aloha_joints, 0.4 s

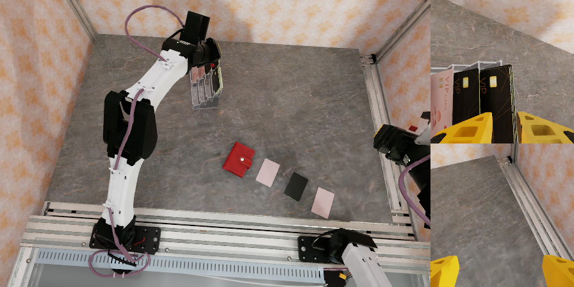R joints -12 47 58 -47 6 4, 252 -372 281, 77 -26 -58, -32 -95 0, 66. L joints -15 135 121 -29 5 -38, 596 88 135, 65 -31 -69, 11 -87 49, 19. Camera 8 51 780, 37 1 -93, 6 -100 1
[-0.256, 2.361, 2.116, -0.511, 0.090, -0.671, 0.21, -0.204, 0.812, 1.009, -0.819, 0.102, 0.077, 0.71]

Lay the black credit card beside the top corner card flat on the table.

[-0.236, 2.400, 2.189, -0.571, 0.097, -0.655, 0.22, -0.204, 0.812, 1.009, -0.819, 0.102, 0.077, 0.71]
